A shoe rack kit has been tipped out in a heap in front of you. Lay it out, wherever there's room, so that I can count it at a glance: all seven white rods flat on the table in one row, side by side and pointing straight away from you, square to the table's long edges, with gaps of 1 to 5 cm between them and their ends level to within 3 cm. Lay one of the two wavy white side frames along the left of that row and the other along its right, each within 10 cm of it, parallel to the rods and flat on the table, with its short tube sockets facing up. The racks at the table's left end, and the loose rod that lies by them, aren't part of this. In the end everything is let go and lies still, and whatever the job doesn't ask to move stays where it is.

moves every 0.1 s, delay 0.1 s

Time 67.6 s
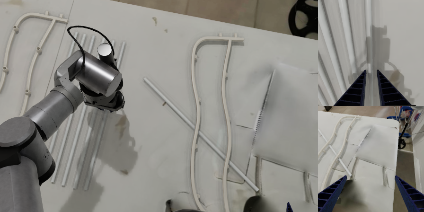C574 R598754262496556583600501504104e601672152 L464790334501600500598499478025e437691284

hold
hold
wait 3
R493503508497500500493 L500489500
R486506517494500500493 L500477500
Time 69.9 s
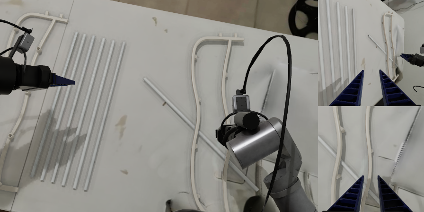C574 R556773311499594534600499503030e584712233 L446743339572567519569429485035e402681265

hold
hold
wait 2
R500509503
R500518507
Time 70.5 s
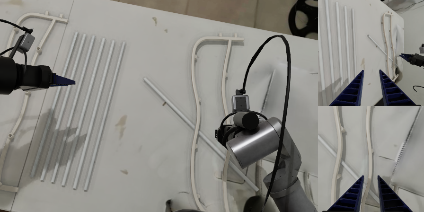C574 R556774311499594534600500503030e584712234 L447743339572566519569429485035e402681265

R501524508
R501524509
R500522507
R500519507
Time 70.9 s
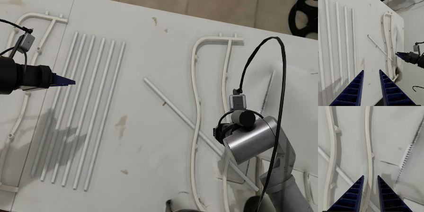C574 R556783314499594534600500503030e582712235 L447743339572566519569429485035e402681265

R500515506e502496506
R501512505e504495506
R502508504
R501506502
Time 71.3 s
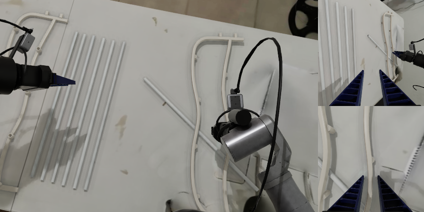C574 R556788316500594534600499503030e581711237 L447743339572566519569429485035e402681265

R500503501501500501470
R499501501501500501470
R500500500500500500483
R501500500500500500492
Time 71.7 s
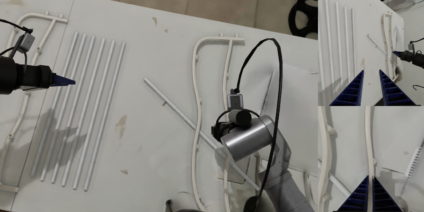C574 R556789317499594535600500503009e581711237 L447743339572566519569429485035e402681265

R501500499500500500492
R501501499500500500492
R501489500
R501477500
R500473502
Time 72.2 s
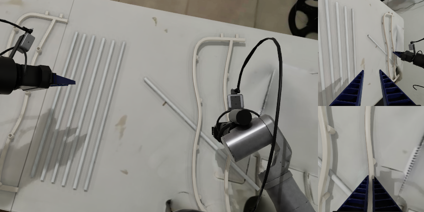C574 R556785316499594533600499503009e582710238 L447743339572566519569429485035e402681265

R499476503
R499486502e507495504
R500494502e505496503
hold
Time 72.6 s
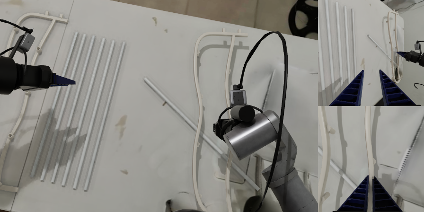C574 R556779316499594534600500503009e584709238 L447743339572566519569429485035e402681265

hold
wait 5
R502488499
R503475499
R521467493500503500492
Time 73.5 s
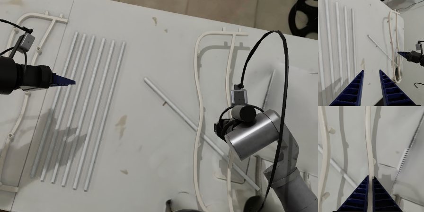C574 R557775316499594534600500503009e588708237 L447743339572566519569429485035e402681265

R537465486500505500492
R551468479500507500492
R553470477500507500492
R556470476500508500492
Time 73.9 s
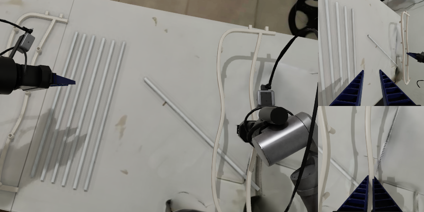C574 R575761308502594534600500495009e599704231 L447743339572566519569429485035e402681265

R555470476501507500492e540478473
R549474479501506500492e537475475
R543478483500505499492
R529484487500504500492
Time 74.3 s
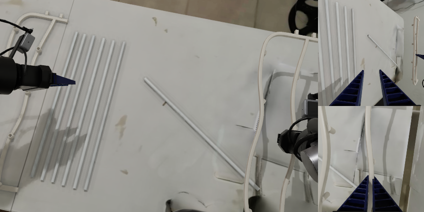C574 R595751300504594534599500487009e612697222 L447743339572566519569429485035e402681265

R522489490500503500492
R511495494e511488494
R505499498e508490498
hold
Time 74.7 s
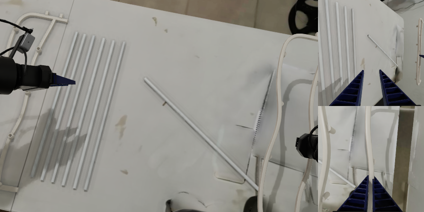C574 R600748297505594534599500484009e616693218 L447743339572566519569429485035e402681265

hold
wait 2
L511504497499497501500
L521508494497495503500
L534514487494493506500
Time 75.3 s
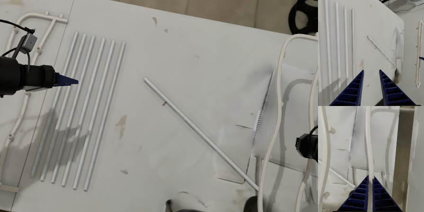C574 R600748297505594534599500484009e616692218 L451744338571568521570430489035e401681264

L543516486493490508500
L554519481492489508500
L558520480492488508500
L561519480492489508500
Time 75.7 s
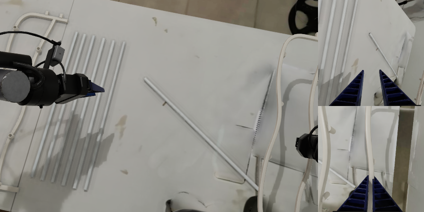C574 R600748297505594534599500484009e616692218 L470752333557578525578439513035e401682263

L561518481492488508500
L562518481492488508500
L562519480491488509500e545531524
L561518481491487509500e555533524
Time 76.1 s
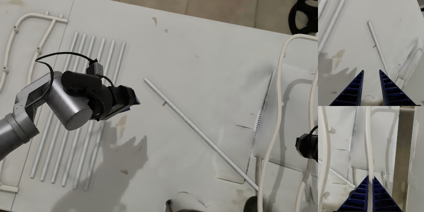C574 R600748297505594534599500484009e616692218 L493761326541588524581453536035e413688271

L560518483491486508500
L557519484492487508496
L555519484492487509500
L547517487492489508500
